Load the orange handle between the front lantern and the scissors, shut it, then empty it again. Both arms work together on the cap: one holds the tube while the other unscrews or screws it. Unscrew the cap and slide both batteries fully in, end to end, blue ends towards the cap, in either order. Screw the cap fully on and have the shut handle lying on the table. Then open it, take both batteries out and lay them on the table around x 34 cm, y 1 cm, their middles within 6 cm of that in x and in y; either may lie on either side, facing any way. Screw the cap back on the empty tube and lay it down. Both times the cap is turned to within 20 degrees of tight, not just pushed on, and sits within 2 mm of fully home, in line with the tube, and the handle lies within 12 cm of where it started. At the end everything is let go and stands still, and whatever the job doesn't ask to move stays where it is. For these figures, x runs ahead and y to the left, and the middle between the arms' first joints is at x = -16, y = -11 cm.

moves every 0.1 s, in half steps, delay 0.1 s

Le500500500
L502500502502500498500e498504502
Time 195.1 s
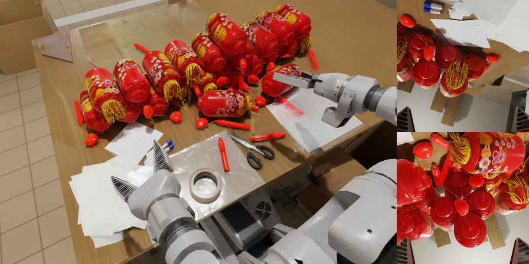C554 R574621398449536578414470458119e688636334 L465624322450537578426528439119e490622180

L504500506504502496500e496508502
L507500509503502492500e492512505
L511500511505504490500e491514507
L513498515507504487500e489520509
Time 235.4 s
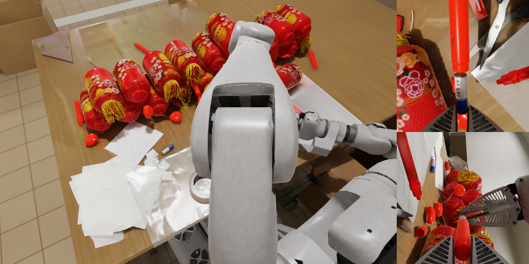C554 R558653379404506528496400507020e684657287 L525655387489596525473521406012e527547285

L502502496
L504502498
L504500498
L506500498
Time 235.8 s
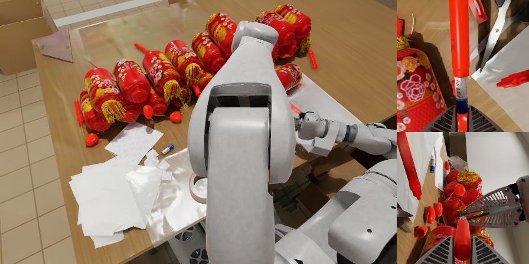C554 R558653379404506528496400507020e684657287 L526655387489596525473521406012e526546285

L506500498
L504500498
hold
hold
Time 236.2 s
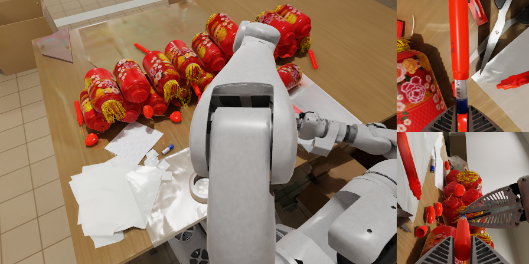C554 R558653379404506528496400507020e684657287 L527655386489596525473521406012e527546285

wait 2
L512500497
L524500494
L520500496
L518498496500502500490
L524498496
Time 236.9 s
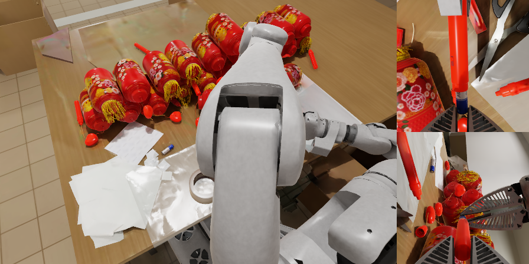C554 R558653379404506528496400507020e684657287 L531655385489596525473521406012e529546284

L520500494
L510500495
L508500497
L506500499500500500514e492498501
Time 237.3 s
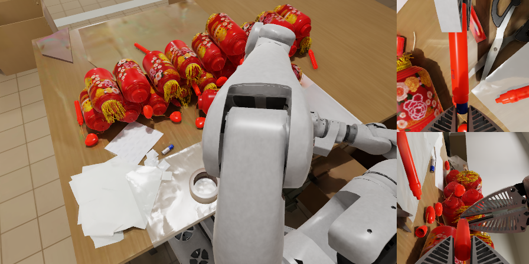C554 R558653379404506528496400507020e684657287 L534654384490596525473521406012e530546283

L502500500500500500512e488500501
L494500501500500500510
L494500501
L496502500
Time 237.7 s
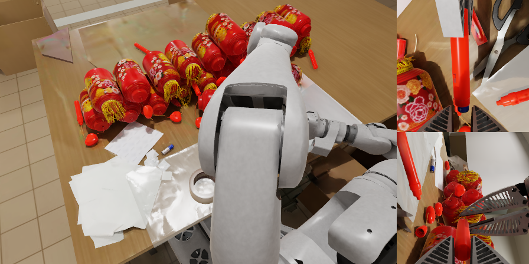C554 R558653379404506528496400507020e684657287 L535654384490596525473521406022e529546283

hold
L486498503
L476494506
L472492506
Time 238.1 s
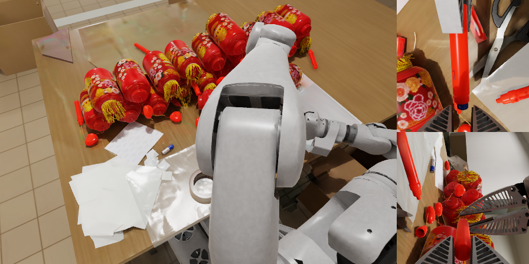C554 R558653379404506528496400507020e684657287 L533654385490596525472521406022e528546283

L474496502502512502500
L474502496502524504500
L479504492500524504500
L479502492502524504500
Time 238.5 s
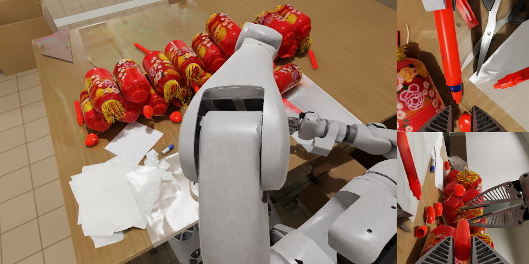C554 R558653379404506528496400507020e684657287 L527654384490596527461521410022e523545282

L477504492502528504500
L481504490500526502500
L481504490500526502500
L477506490502528504500
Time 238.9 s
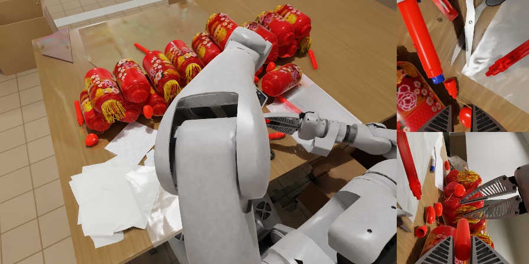C554 R558653379404506528496400507020e684657287 L523655383492595529446520418022e518544280

L481506490502524504500
L481506490500524504500
L477504490500526504500e461502493
L479506490500524504500e461504493
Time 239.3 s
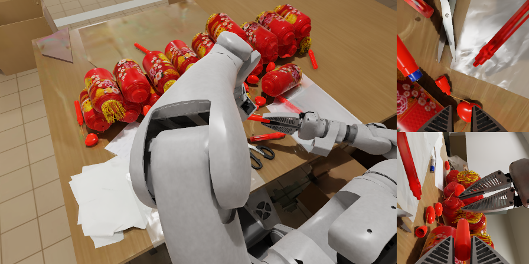C554 R558653379404506528496400507020e684657287 L518656382493594532431519430022e512544278

L481508490500524504500
L479508488500528504500
L481508488498524502500
L481508488498524502500
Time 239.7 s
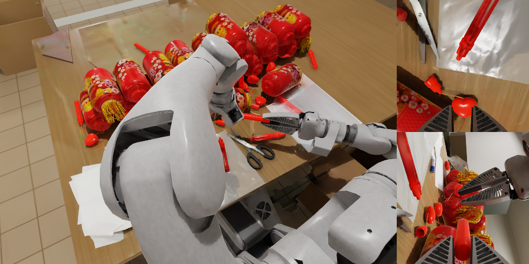C554 R558653379404506528496400507020e684657287 L513657380495594534419516444022e506544276

L477506492500526504500
L479506492498522504500
L479506490498524504500
L475508490498528504500
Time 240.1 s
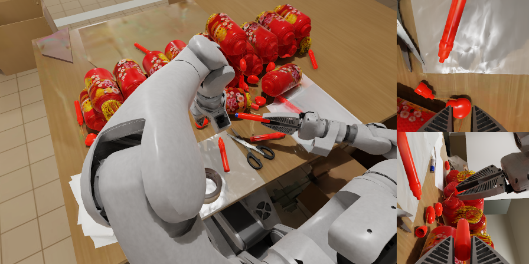C554 R558653379404506528496400507020e684657287 L508658378497594534409512461022e500546276

L481506490498524504500
L483504489498524504500
L479506490498526504500
L481506490498522502500
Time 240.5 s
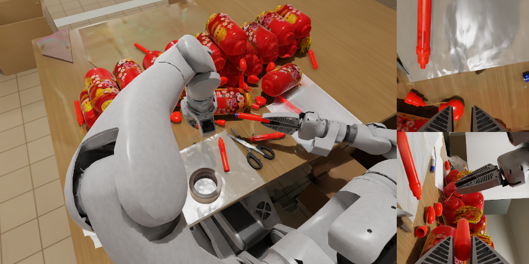C554 R558653379404506528496400507020e684657287 L503659376499594534403508476022e495548275

L481506490498524502500
L477506490498528504500
L479508490496522502500
L481510488496522502500
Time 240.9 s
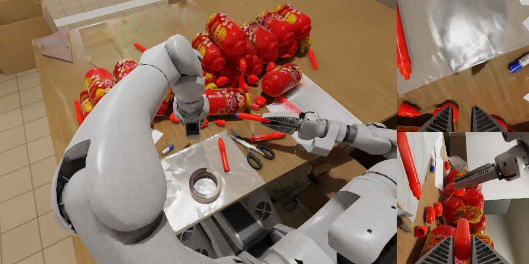C554 R558653379404506528496400507020e684657287 L498660375502595533400504496022e487551275

L477510488496526502500
L479510486496524502500
L479512486494522502500
L477512486494526502500
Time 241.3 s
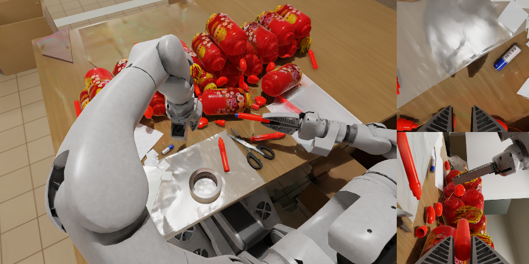C554 R558653379404506528496400507020e684657287 L494661374504595531401500512022e481555276

L477512486494522501500
L476516482494522501500
L477516484494526501500e478520500
L478518480492522501500e488510499
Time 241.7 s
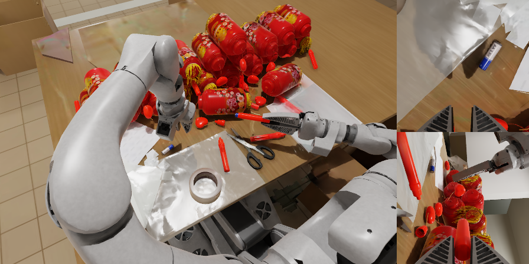C554 R558653379404506528496400507020e684657287 L489662373507596528405498530022e475561276

L485512483494520501500
L485510485496520500500
L485516483494518501500e504494496
L489512487494516501500e518480496
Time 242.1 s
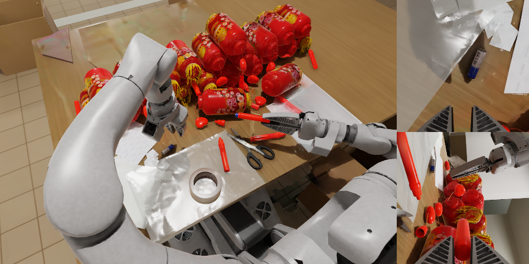C554 R558653379404506528496400507020e684657287 L484666369511597522411499545022e472563276

L490498501500518502500
L492500499500516500500
L492506495498512500500e514486499
L490504495498510500500e518482500
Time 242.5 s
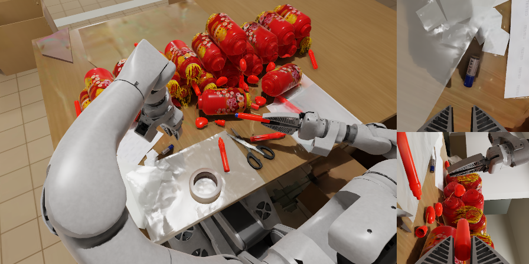C554 R558653379404506528496400507020e684657287 L483667369512597520416499554022e474561276

L492496501500512502500
L492498501500510502500
L494502499500508500500
L494504499498508500500
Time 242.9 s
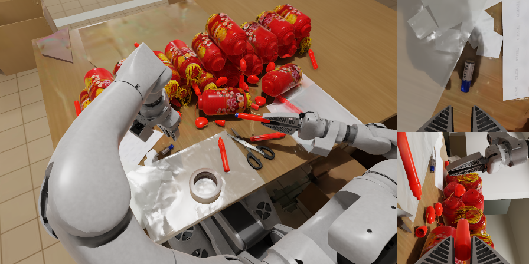C554 R558653379404506528496400507020e684657287 L481667369513597519420499560022e476560276

L494506497498508500500e508494503
L494506499500508500500
L496500502500508500500
L496504498498508500500
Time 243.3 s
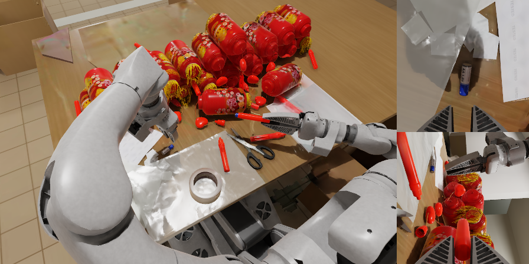C554 R558653379404506528496400507020e684657287 L480668368514597518424499565022e476560276

L494506499498506500500
L494508499500506500500
L494508499500508500500
L496508496498508500500e511494507
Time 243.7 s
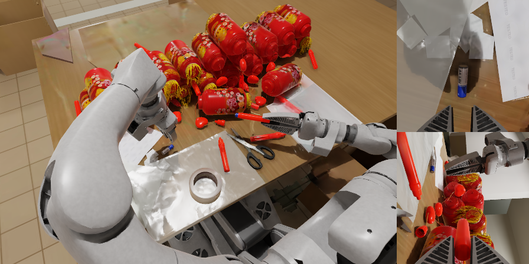C554 R558653379404506528496400507020e684657287 L479669368515598517427499569022e476560277

L496508496498508500500e515492509
hold
hold
hold
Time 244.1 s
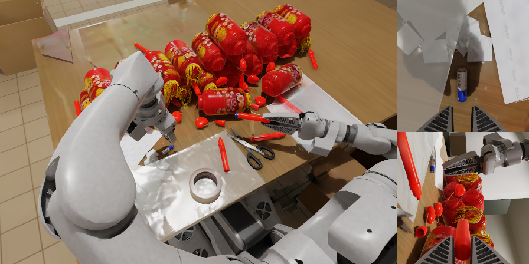C554 R558653379404506528496400507020e684657287 L479670368515598515431500572022e477559277

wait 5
L502512502502500502500
L504524504504500504500
L508530501504498504500
L508530499504498504500
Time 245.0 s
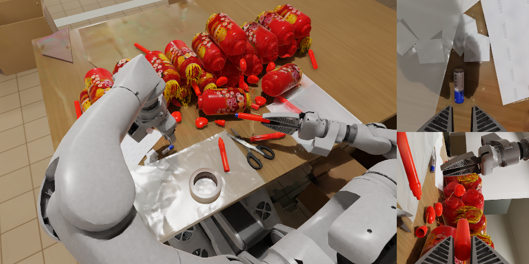C554 R558653379404506528496400507020e684657287 L479673369513598517430497572022e477559277

L506530499
L508530499e501504512
L508522499e505502512
L506516499
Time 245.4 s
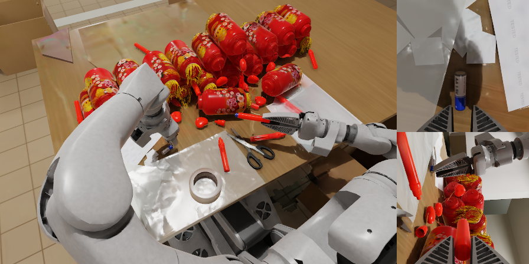C554 R558653379404506528496400507020e684657287 L480679369512597519430495571022e476560278

L504514502
L504512500
L504510498
L504506498
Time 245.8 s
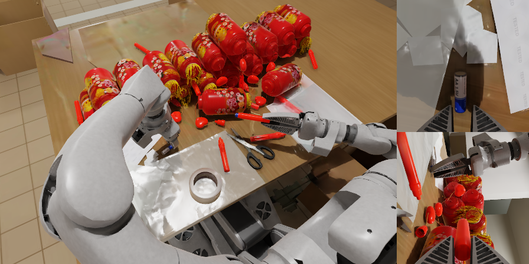C554 R558653379404506528496400507020e684657287 L480680370512597519430494571022e476561279

L504506498
L504504498498500500478
L504504498498500500478
L502502500500500498489
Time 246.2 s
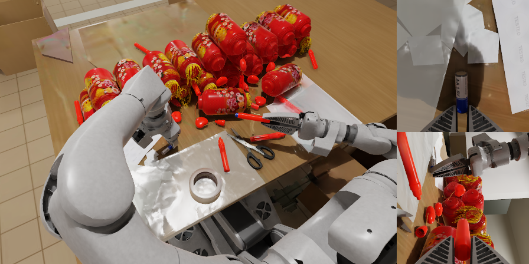C554 R558653379404506528496400507020e684657287 L480680370511598519430494571012e476561279

L502502498500500498489
L500502498500500500489
L500466498
L500430498
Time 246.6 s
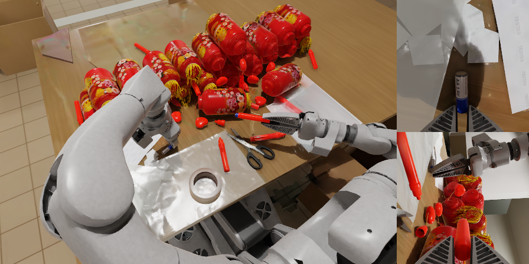C554 R558653379404506528496400507020e684657287 L481680369512597519430495571012e476560279

L505442510502484500490
L513472517504468500490
L511494507502476500490
L508498505502476500490
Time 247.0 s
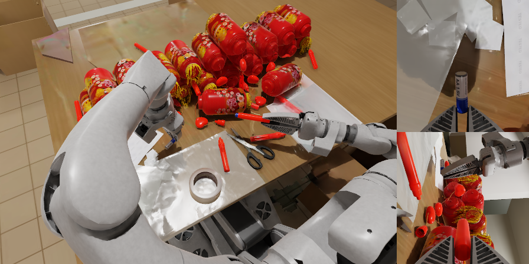C554 R558653379404506528496400507020e684657287 L483671371511597522422495562012e479557277

L519496510504466498490
L510496505502476500490e519490506
L508496505502478500490e523486506
L517490517504468498490
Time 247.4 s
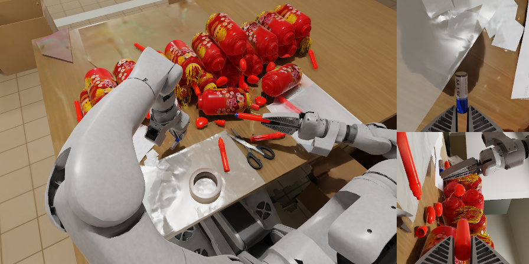C554 R558653379404506528496400507020e684657287 L487671372508596526410496544012e482556278

L511492511502478500490
L507494507502478500490
L515494509504468496490
L509492511504478498490
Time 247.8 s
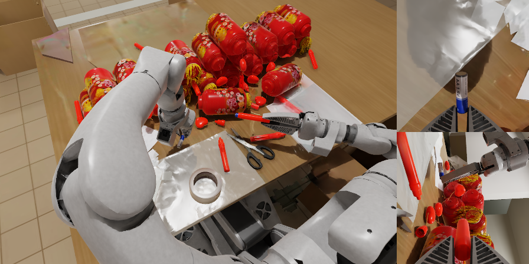C554 R558653379404506528496400507020e684657287 L491671374506596528404498528012e485554279

L511490513504478500490
L519492514504468496490
L513492513504480498490
L511492511504480498490
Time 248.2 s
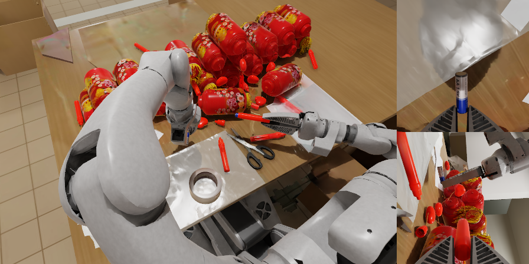C554 R558653379404506528496400507020e684657287 L494669376503595532400501509012e490552279

L519492510503468494490
L515492511504480498490
L513492511502480498490
L519494510501470494490
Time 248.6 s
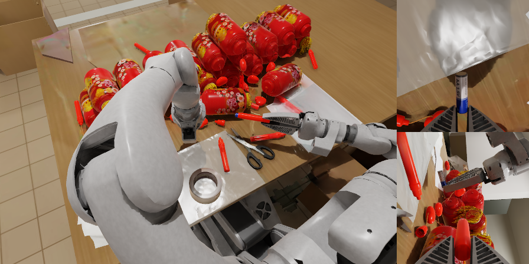C554 R558653379404506528496400507020e684657287 L498668378502594533401505489012e495549280

L513494511502478498490
L513494509502478498490
L519492510501470494490
L513494509502480496490
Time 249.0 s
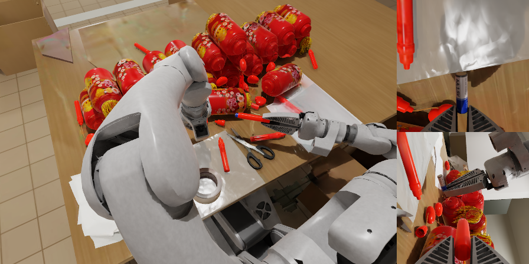C554 R558653379404506528496400507020e684657287 L501667380499594534404509473012e500548280

L511494509502480496490
L519492510499470494490
L513494509500478498490
L511492509500478498490
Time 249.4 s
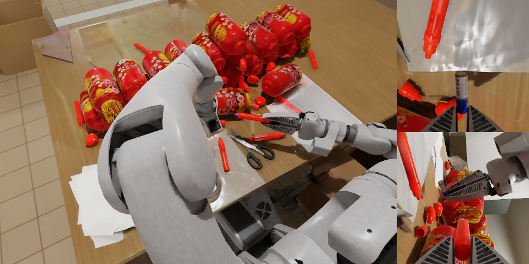C554 R558653379404506528496400507020e684657287 L505666382497594534411513456012e505547281

L519490510501470492490e516498503
L513492509502480496490e508498501
L515492509500480496490
L523490510499470492490
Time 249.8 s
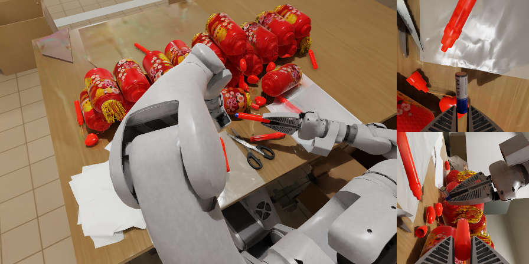C554 R558653379404506528496400507020e684657287 L508665383495594533422517440012e508546282

L517490511500478496490
L513488511500482498490
L517488511500476496490
L517488511500478496490
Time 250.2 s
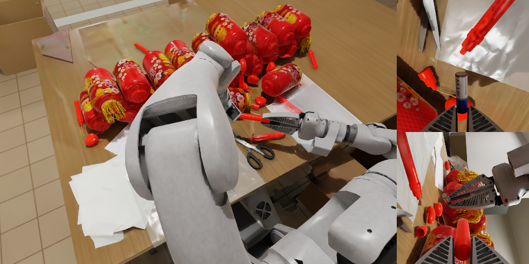C554 R558653379404506528496400507020e684657287 L511663385493595531435520426012e512546283

L519484512499474494490
L523480512499466492490
L521478512498464494490
L519476512498464494490
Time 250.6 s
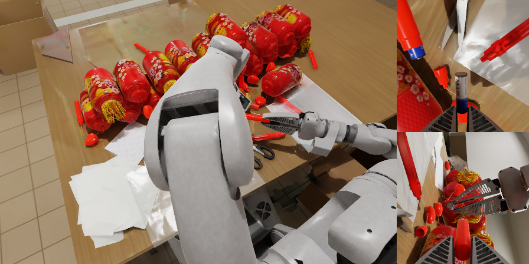C554 R558653379404506528496400507020e684657287 L515661386492596528452521415012e516546284

L517474511498462494490
L514472505498462494490
L508480505500480498490e510500501
L504492504
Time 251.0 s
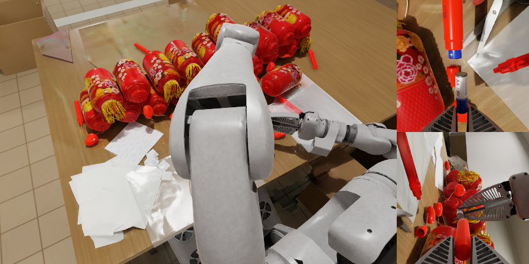C554 R558653379404506528496400507020e684657287 L518656387490597524476521405012e521547286

L502498502
hold
hold
L504498502
L506498501
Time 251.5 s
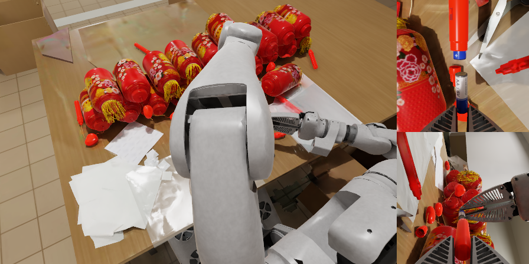C554 R558653379404506528496400507020e684657287 L519656387490597524477521405012e522547286

L506498501500502502490
L506496503
L508496503502504502490
L508496503
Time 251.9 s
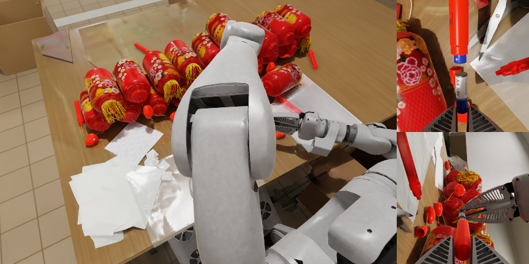C554 R558653379404506528496400507020e684657287 L520655388489596524476521405012e522547286

L506498501
L506498501
L508498499
L510498499
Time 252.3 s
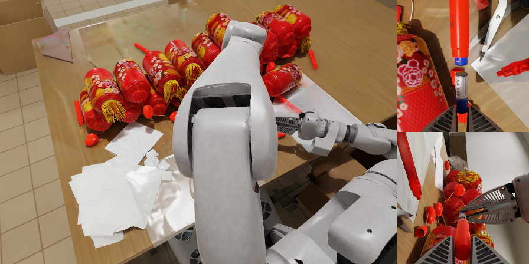C554 R558653379404506528496400507020e684657287 L521655388489596525475521406012e522547286

L510500499
L512500499
L512500497
L512500497
